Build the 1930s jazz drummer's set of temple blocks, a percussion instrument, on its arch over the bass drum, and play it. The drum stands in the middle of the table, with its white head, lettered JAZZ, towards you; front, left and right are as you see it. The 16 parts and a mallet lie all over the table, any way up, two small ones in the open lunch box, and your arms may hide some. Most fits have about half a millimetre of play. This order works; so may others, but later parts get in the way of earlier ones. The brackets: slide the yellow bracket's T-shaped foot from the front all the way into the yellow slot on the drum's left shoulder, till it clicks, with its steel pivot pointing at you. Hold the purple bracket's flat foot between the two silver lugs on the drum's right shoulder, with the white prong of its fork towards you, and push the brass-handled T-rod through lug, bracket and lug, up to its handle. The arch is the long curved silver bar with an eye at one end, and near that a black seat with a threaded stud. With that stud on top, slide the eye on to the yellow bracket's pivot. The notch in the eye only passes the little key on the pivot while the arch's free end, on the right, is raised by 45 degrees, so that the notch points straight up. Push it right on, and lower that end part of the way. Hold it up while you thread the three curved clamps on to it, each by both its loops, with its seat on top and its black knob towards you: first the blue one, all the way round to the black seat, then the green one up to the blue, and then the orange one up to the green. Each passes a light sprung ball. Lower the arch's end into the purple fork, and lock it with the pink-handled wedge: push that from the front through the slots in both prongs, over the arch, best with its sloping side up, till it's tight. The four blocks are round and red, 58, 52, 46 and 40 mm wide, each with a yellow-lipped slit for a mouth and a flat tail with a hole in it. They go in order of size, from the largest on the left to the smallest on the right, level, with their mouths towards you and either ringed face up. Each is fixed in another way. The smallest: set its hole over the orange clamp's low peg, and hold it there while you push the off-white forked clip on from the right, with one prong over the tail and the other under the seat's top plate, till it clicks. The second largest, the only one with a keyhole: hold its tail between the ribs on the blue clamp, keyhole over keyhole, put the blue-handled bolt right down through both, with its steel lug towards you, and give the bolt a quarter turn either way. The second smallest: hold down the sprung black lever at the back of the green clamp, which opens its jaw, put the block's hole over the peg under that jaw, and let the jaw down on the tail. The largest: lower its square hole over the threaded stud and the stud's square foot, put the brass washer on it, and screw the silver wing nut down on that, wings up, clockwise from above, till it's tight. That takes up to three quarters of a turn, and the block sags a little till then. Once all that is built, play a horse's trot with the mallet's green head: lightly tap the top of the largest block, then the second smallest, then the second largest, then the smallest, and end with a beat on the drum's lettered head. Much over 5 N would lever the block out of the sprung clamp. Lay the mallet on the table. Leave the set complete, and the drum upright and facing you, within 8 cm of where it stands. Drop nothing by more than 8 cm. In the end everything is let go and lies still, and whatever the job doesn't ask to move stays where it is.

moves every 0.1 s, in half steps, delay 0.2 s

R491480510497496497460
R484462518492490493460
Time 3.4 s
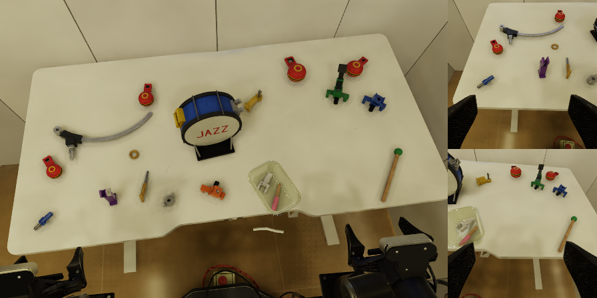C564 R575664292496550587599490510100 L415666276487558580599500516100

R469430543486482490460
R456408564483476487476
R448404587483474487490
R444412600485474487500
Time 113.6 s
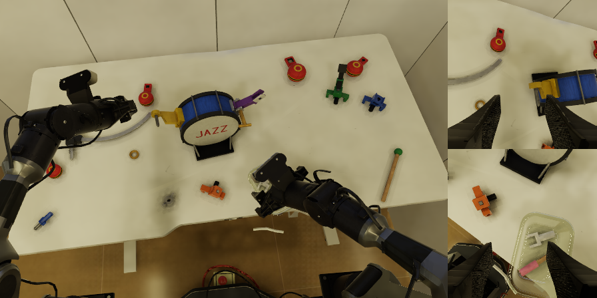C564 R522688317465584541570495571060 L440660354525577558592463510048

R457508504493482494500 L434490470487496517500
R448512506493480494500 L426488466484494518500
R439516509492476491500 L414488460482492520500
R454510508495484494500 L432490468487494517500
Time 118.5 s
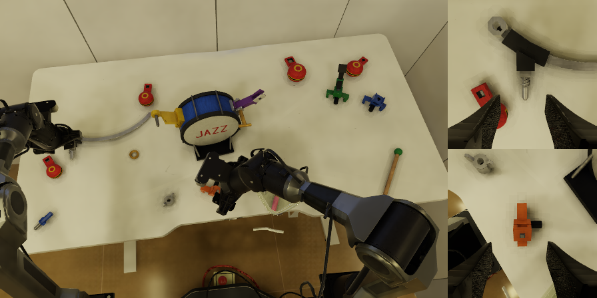C564 R497698319468593516538497593060 L390701350493598517597503523037

R491538508486500475500 L502540515
R494530505489498480500 L501530513
R498530501493498488500 L502530507
R498528501498498493500 L503528503
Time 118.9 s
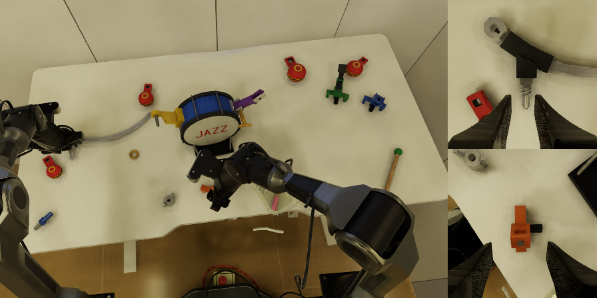C564 R495702320478597509538500592060 L389706352493598517597503523025

R498524501 L504526501
R497522503 L504524499
R494520505 L504524499
R494520505 L504524499
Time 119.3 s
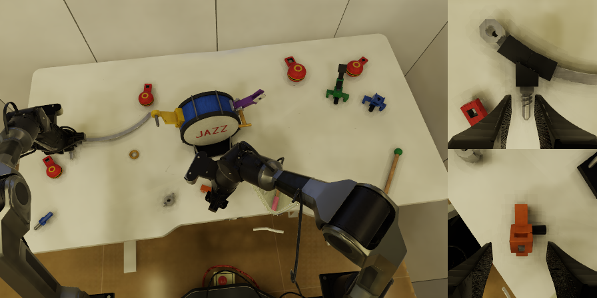C564 R495706320482598507537501593060 L389709353492598518597503523025

R495520503 L504522499
R497522503 L504522499
R498522501 L504522499
R500518500 L505518497
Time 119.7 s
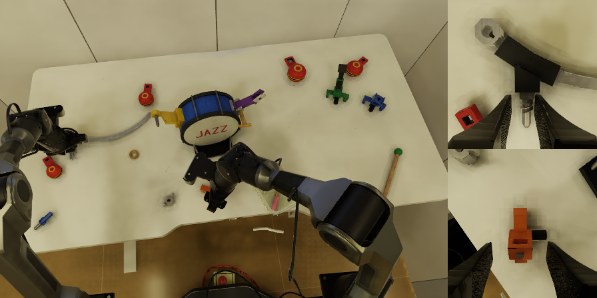C564 R494708321481598508538500593060 L389712353492598518597503523025

R501514498 L506512495
R502510499501500498460 L506508495499500498475
R503510497501500498460 L506506495499500498475
R503510497501500498460 L506508495498500499486
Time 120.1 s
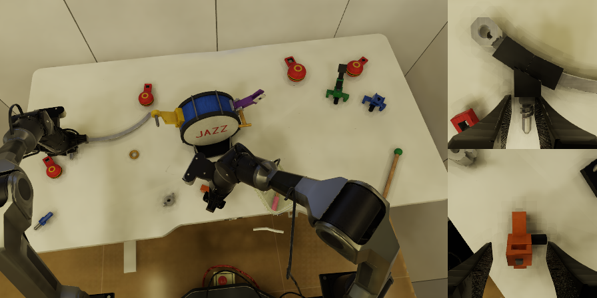C564 R494709321481598508538500593046 L389713354492598518597503523015

R504508499501500498474 L506506495498500499486
R504508499501498498475 L506506495498500499486
R504508499501498498475 L506506495
R504508499501498498475 L506506495
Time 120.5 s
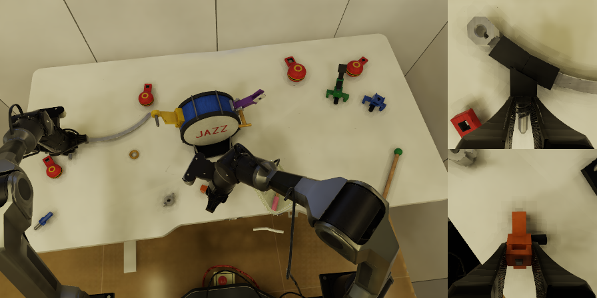C564 R494709321481598508538500592026 L389713354492598518597503523015

R504508499 L506506495
R504510499 L506506495
R504508499 L506506495
R504508499 L506506495
R504508499 L506506495
R504508499 L506506495
R504508499 L506506495
R504508499 L505506497
R503508497 L505506497
R503506497 L506506495
R503506497 L505506497
R502506499 L505506497
R502506499 L505506497
R503506497 L506506495
R503506497 L506506495
R503498497 L505504497
R503488497 L505506497
R507462498498502499490 L503506497
R511436497498504499490 L503506497
R529416502498518499490 L505504497
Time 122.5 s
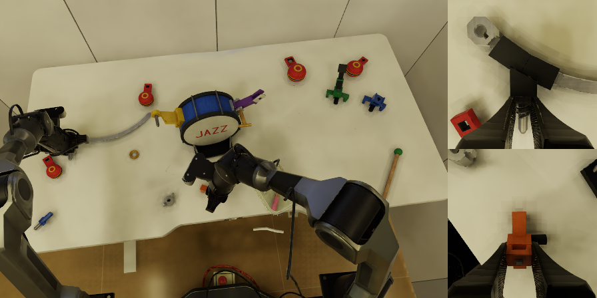C564 R494709321481598508537499593026 L389713354492598518597503523015

R541402510499530502490 L503504497
R558402517499542502490 L503504497
R567406519499548502490 L503506497
R572410517499552502490 L503506497
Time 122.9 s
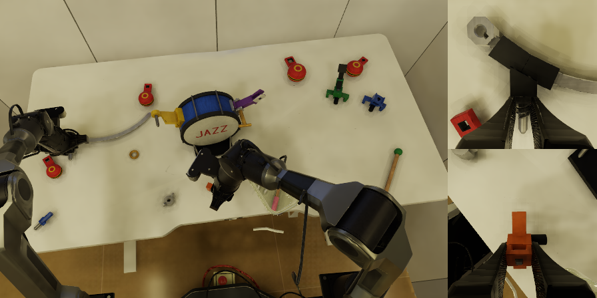C564 R500699320485599508548500588026 L389713354492598518597503523015

R577412514498554499490 L503504497
R578418512498554499490 L503504497
R578424512498552499490 L503506497
R569444522500552500490 L503506497
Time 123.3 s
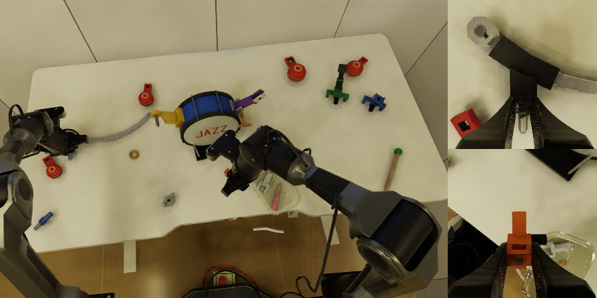C564 R512688323489599511571500571026 L389713354492598518597503523015

R563462528501552502490 L503504497
R557482535503552503490 L503504497
R554492536503552503490 L503504497
R555502534504552501490 L503506497
